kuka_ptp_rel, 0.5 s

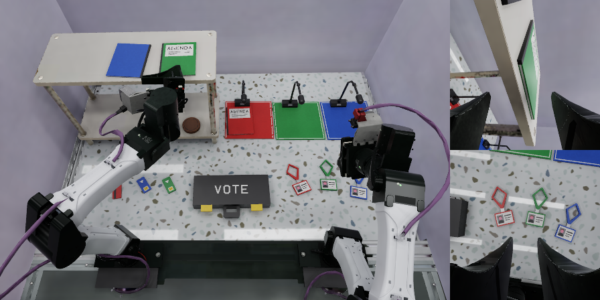R joints -10 43 61 -61 -14 -13, 198 -310 244, 73 10 -67, 14 -99 0, 28. L joints -36 75 62 3 -46 -87, 397 143 347, 97 19 -11, 14 -15 98, 76. Camera -176 -5 964, 49 2 -87, 0 -100 -2

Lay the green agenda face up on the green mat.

R: GRIP(29.5)
L: PTP_REL {A1 3.49, A2 6.89, A3 2.03, A4 4.96, A5 3.65, A6 -3.35}
L: GRIP(76.7)
